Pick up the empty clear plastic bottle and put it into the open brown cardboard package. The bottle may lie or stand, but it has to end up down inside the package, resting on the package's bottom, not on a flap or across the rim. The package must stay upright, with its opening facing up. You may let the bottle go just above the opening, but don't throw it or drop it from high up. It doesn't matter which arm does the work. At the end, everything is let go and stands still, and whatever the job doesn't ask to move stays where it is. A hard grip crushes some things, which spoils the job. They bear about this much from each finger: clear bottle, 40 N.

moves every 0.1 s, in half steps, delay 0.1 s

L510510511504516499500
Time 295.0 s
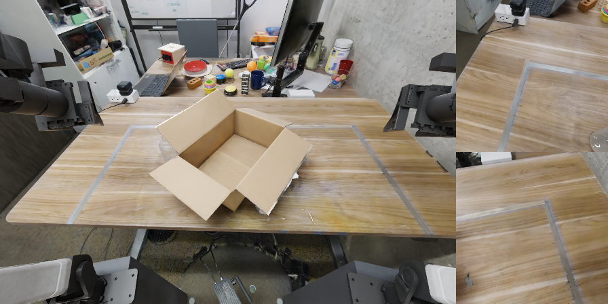C546 R612581345516567572597501477074 L403577350486563576598499520074

L522520522508530497500
L528534522507544496500
L536556513501552496500
L537556511500556494500
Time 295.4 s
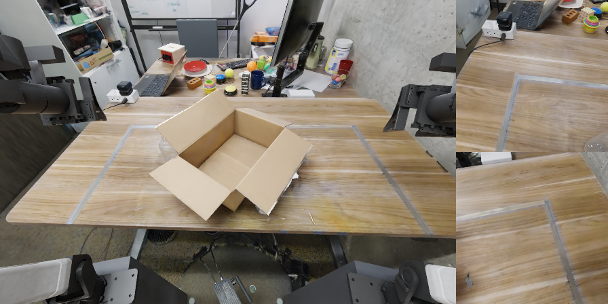C546 R612581345516567572597501477074 L405577355498556583600497505074

L539554510500560494500
L539556510500562494500
L541558510501562496500
L543556509503564495500
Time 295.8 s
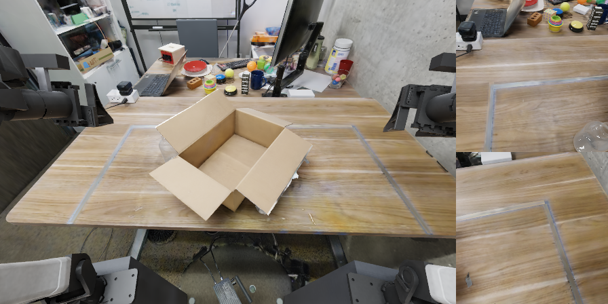C546 R612581345516567572597501477074 L409580358521552583597495478074

L540554508504562494500
L540552506506562494500
L539548504506562494500
L540544506508562493500
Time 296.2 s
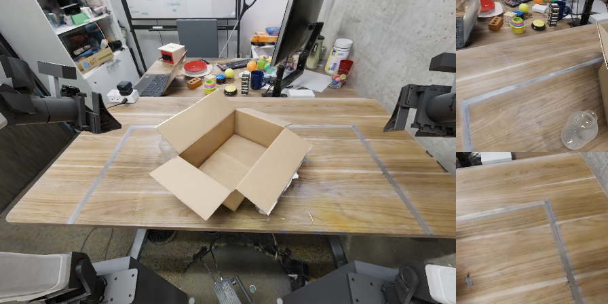C546 R612581345516567572597501477074 L414585360545548575587495451074

L538536506511560494500
L536524513517560494500
L532516513520554496500
L525512513518544496500
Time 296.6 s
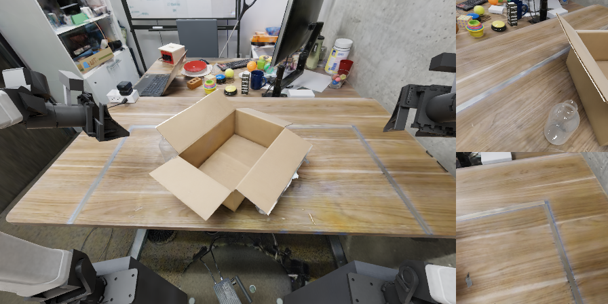C546 R612581345516567572597501477074 L419590361567544560569493428074

L520512510514534497500
L518512509512526498500
L518514509509524497500
L517518507505522496500
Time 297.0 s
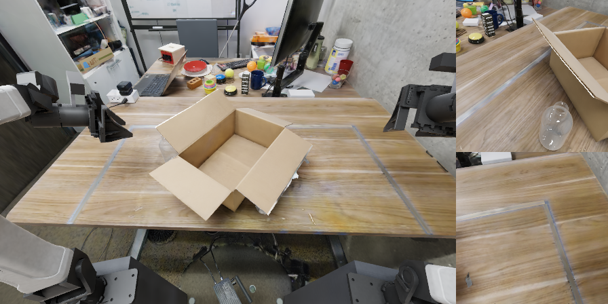C546 R612581345516567572597501477074 L421591362575540552558497419074

L518520509506520498500
L520520508508520497500
L518516504504516499500
L513514502501512497500
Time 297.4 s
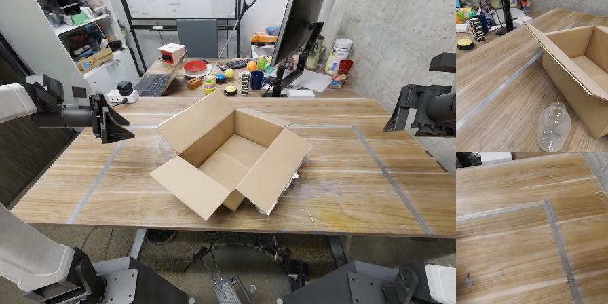C546 R612581345516567572597501477074 L423593363579539547552499414074

L509510501501508497500
L509512501
L508512499
L506514500
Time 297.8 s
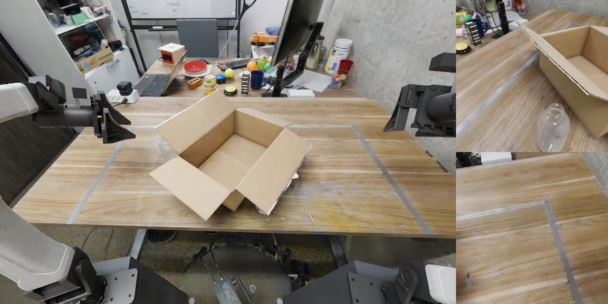C546 R612581345516567572597501477074 L423593363580538546550500413074

L506512500
L504508501
L504502499
hold
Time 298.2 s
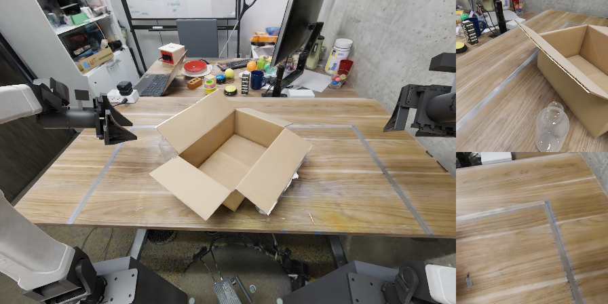C546 R612581345516567572597501477074 L424594363581538545549499413074

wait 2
L522510503501508496500
L546518504502516493500
L568528507506528485500
L571530506508534480500
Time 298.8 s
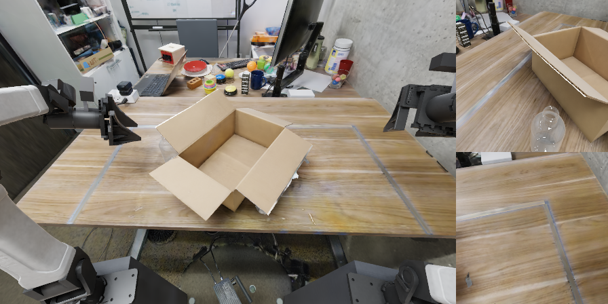C546 R612581345516567572597501477074 L430596363586535538542497409074

L548522505508526485500
L542510507512524485500
L539498510515522487500
L541500510515522487500
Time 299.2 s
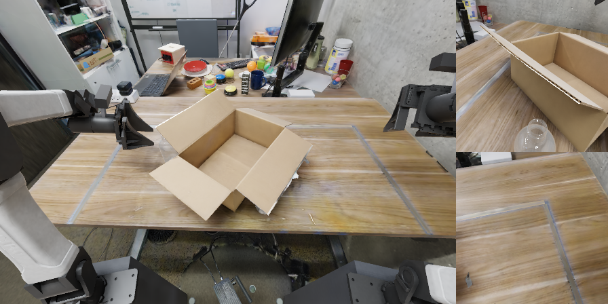C546 R612581345516567572597501477074 L439600364593527525528494404074

L536506507513518489500
L521504508513512494500
L517500507511508494500
L515500506509506495500
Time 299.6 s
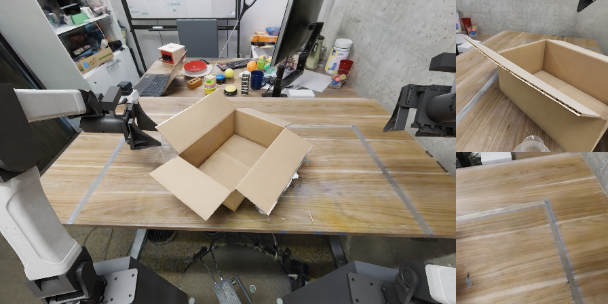C546 R612581345516567572597501477074 L444601364596521518519497402074

L516504503505506496500
L516506503503506497500
L516506503503506497500
L516506503501506497500
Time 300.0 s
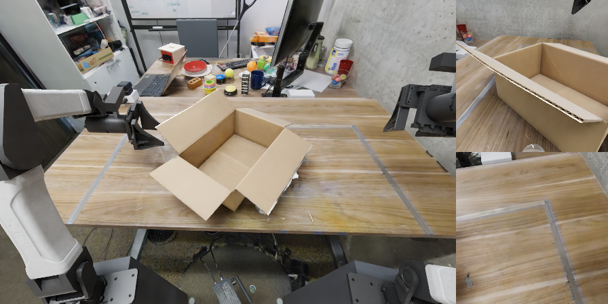C546 R612581345516567572597501477074 L446602365597519515516499401074

L511504503501504497494
L505502503502502499494
L501502502502500499488
L498502501500500500488
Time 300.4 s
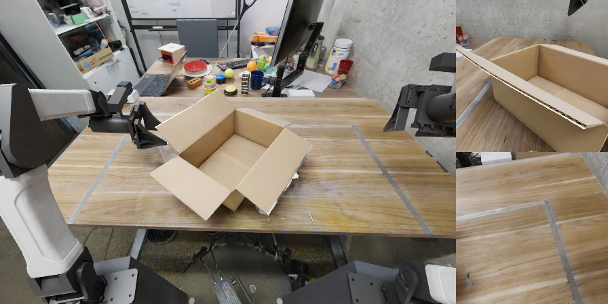C546 R612581345516567572597501477074 L448602365597518514514499401059

L498502501500500500488
L499502503500500500488
L498504501500500500488
L500502500500500500488
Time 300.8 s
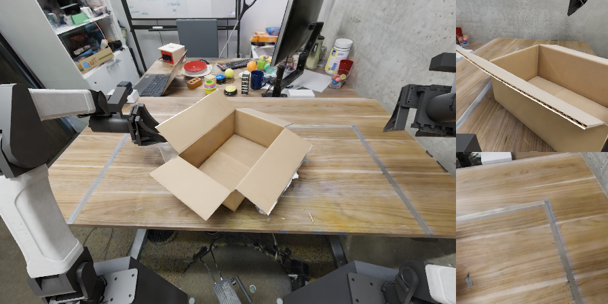C546 R612581345516567572597501477074 L448602365597518514514499401038

L498502501500500500488
L499500498498498501488
L498500501500498500488
L499502498497500499488
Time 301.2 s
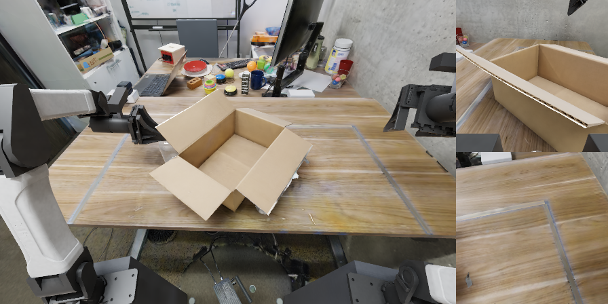C546 R612581345516567572597501477074 L448602366597518514514500401022

L499502492496500499488
L499500496500500500489
L499500503502500499489
L498500501502500499494
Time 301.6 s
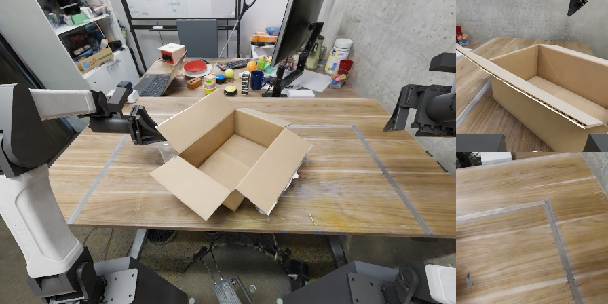C546 R612581345516567572597501477074 L448602365597518513514498401020

L498500501502500499494
L500500500502500499494
L500500500500500500504
hold
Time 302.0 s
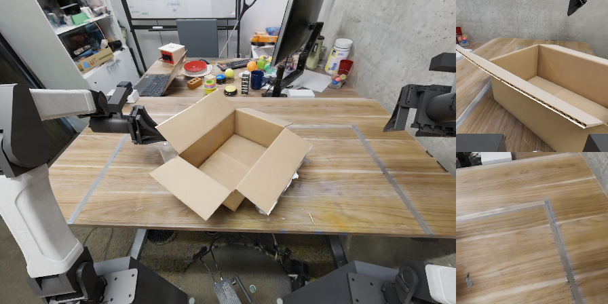C546 R612581345516567572597501477074 L448602365597518513514499401020

hold
L488492489500492500500
L477484480500484500500
L460466456494472502500
L445450442486464503500
L440428427478456499500
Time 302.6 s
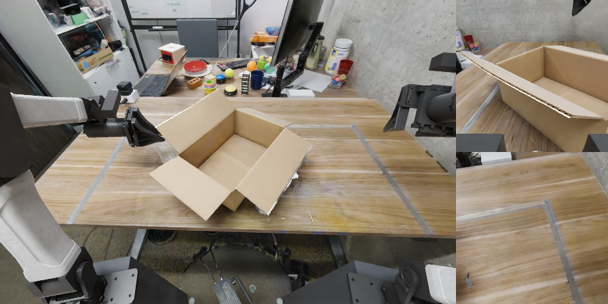C546 R612581345516567572597501477074 L444600363596516522521507403020

L440418421480454498500
L451420422477456495500
L460424429480458496500
L475436445482466496500
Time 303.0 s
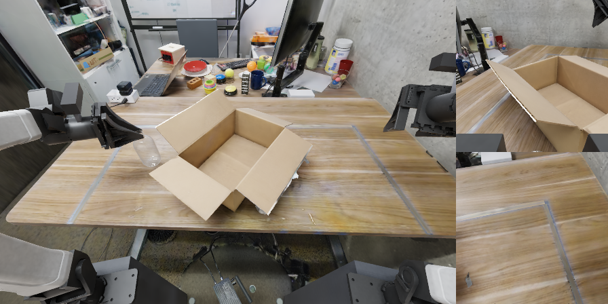C546 R612581345516567572597501477074 L435584350588516544544505410020

L486448456484470497500
L492474475487480498500
L494494487487486498500
L492506496489490499500
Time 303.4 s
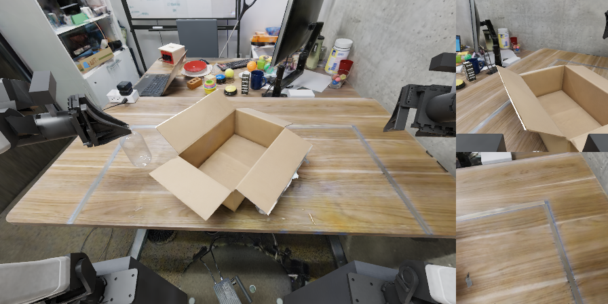C546 R612581345516567572597501477074 L434577345584516551552502414020

L492508496492490501500
L492506496494492502500
L492506496496492501500
L495502497498494501500
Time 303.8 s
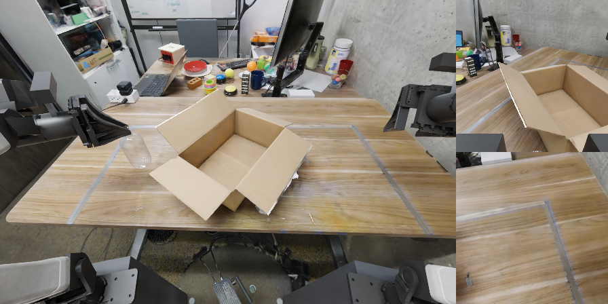C546 R612581345516567572597501477074 L433578345583517553554499416020

hold
hold
hold
hold
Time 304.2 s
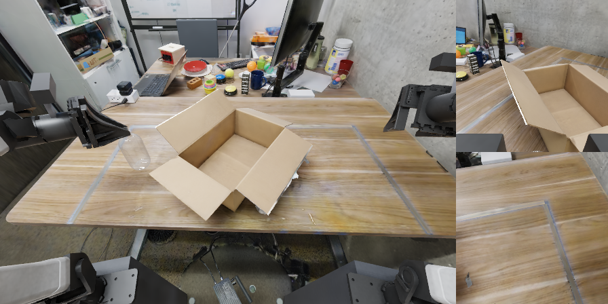C546 R612581345516567572597501477074 L433578344582518554556498417020

hold
hold
L505478490500494500500
L511456477500488500500
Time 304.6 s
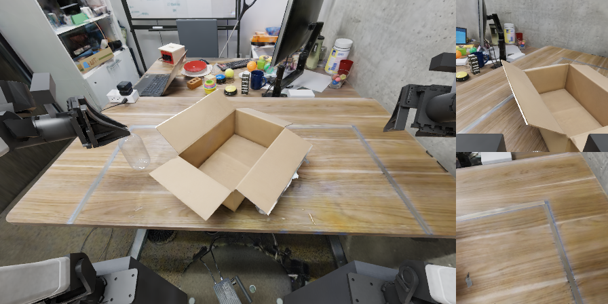C546 R612581345516567572597501477074 L433577344582518555556498417020

L530426469500482500500
L546414468497478499500
L573414478492476496500
L584414493492472496500
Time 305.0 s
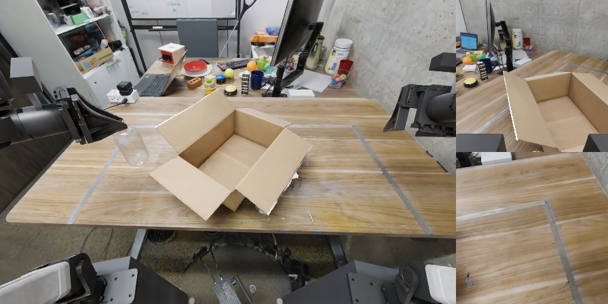C546 R612581345516567572597501477074 L440565337577517561562502422020

L580424513494472496500
L568438528497470497500
L561452537497470497500
L561470545497472499500
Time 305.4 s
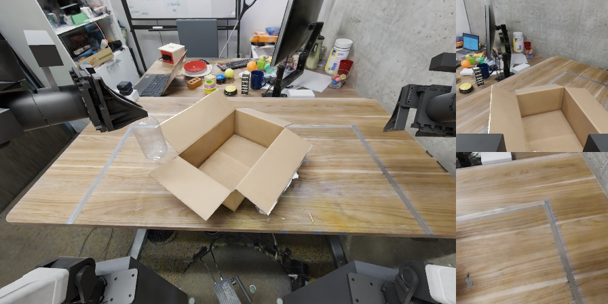C546 R612581345516567572597501477074 L456556337573518565567500425020

L562482553497474499500
L564490554498476501500
L564504554500478500500
L563510551502480499500
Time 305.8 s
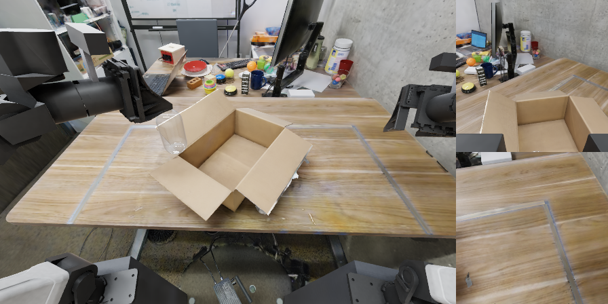C546 R612581345516567572597501477074 L467557342569519570571499430020

L563520549500484500500
L539520535498488501500
L543528534496490501500
L552530535500492500500
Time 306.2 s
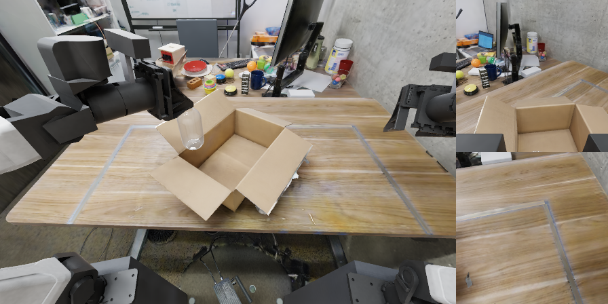C546 R612581345516567572597501477074 L476559349565518574575499434020

L570546538
L549544526495496504500
L549550526493496504500
L556546530
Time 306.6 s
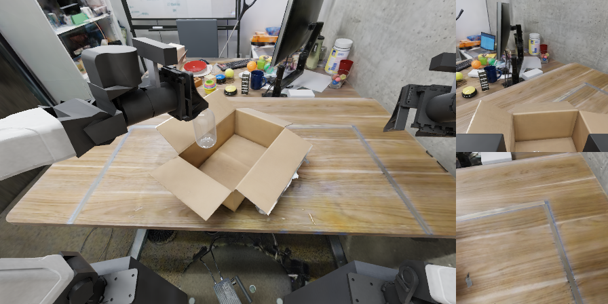C546 R612581345516567572597501477074 L485564354563516576577500436020

L570556534
L552548523495498504500
L550540523
L558534529
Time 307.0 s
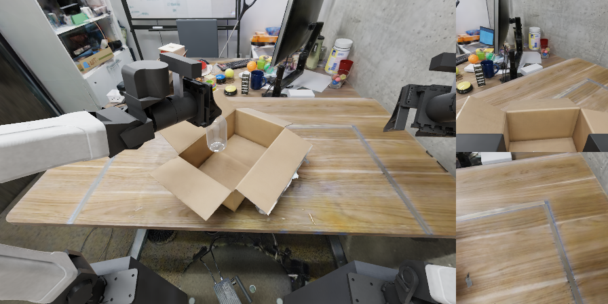C546 R612581345516567572597501477074 L493572358562518576578499437020

L570550534
L554540524
L552534523
L556526528
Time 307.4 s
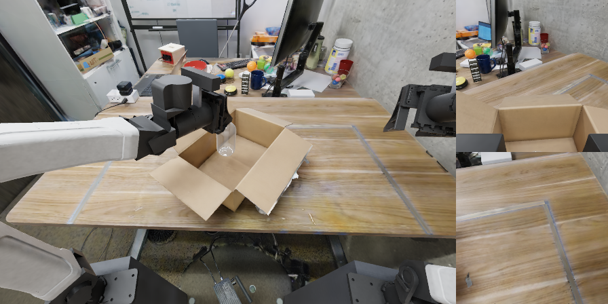C546 R612581345516567572597501477074 L500581362561520576578500438020

L564542529
L551542519
L543542515
L539530515
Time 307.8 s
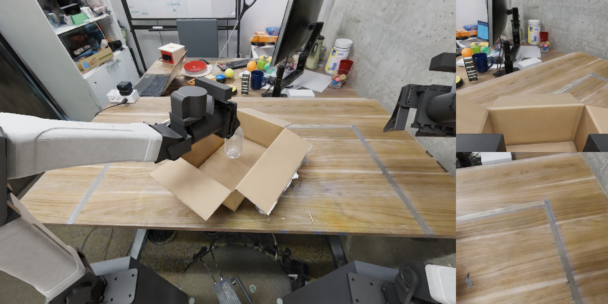C546 R612581345516567572597501477074 L506589366561520577578500438020

L538532513
L535540510
L530534507
L527530504
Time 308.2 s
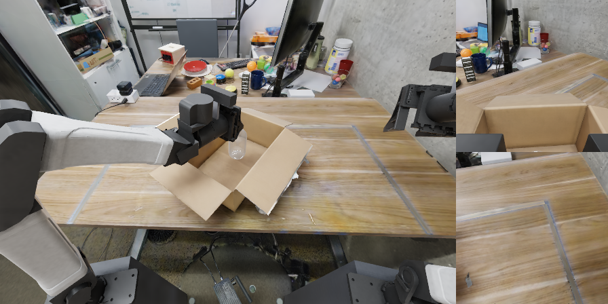C546 R612581345516567572597501477074 L509593368561518577578500438020

L524526503
L523528499
L520534497
L520538497
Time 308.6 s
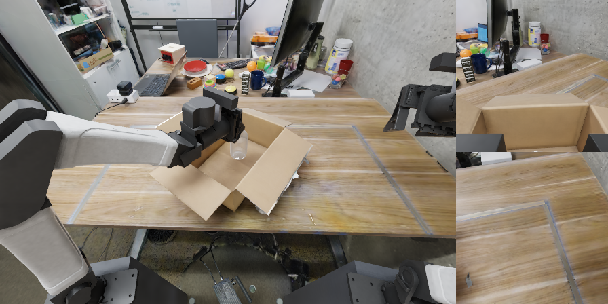C546 R612581345516567572597501477074 L510594369561516577579499438020

L518542496496504506500
L517544494496504506500
L515538493496504506500
L514534491496504506500
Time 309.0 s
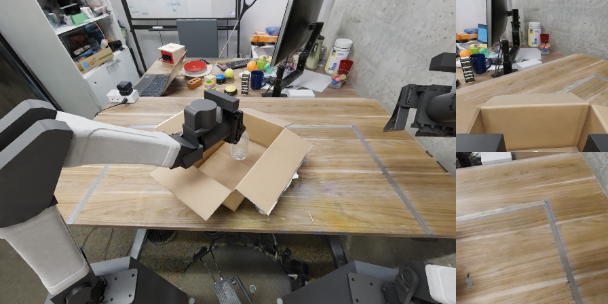C546 R612581345516567572597501477074 L510596369561516577579499438020

L514532491496504506500
L514532491496504506500
L514532491496504506500
L512526492
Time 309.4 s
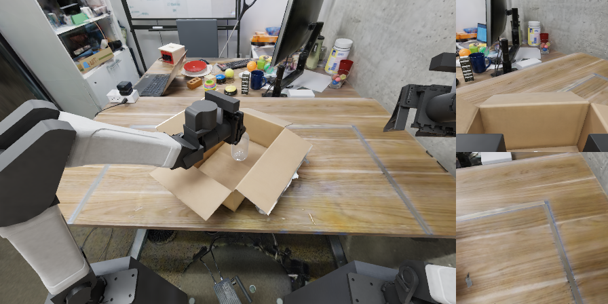C546 R612581345516567572597501477074 L511597369561517577578499438020

L507514496
L504504499
hold
hold
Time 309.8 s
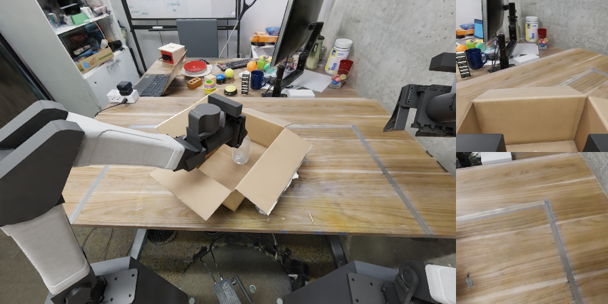C546 R612581345516567572597501477074 L512600368562519576578500437020

L502500499500500500528
L500500500500500500528
L500500500500500500519
hold
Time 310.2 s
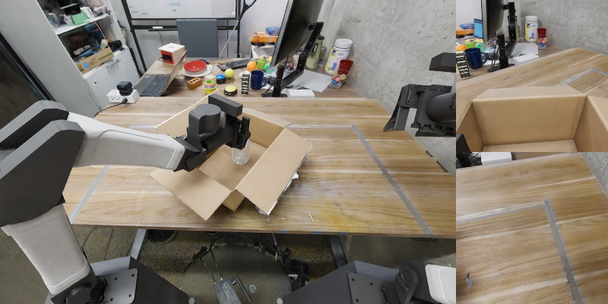C546 R612581345516567572597501477074 L512600368562519576578500437049

hold
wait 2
L494476494500500500525
L488452489500500500525
L474412473503500497513
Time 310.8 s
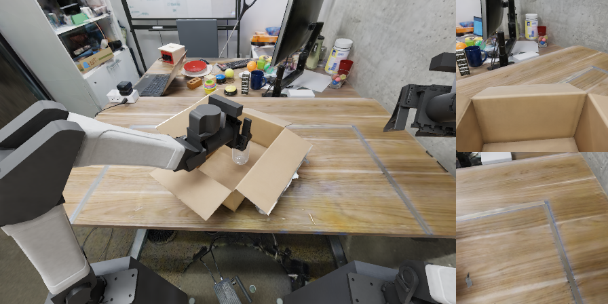C546 R612581345516567572597501477074 L511603367561524575578500437076

L466360461509500491500
L452340444513500487500
L442356433511500490500
L445400436506500494500
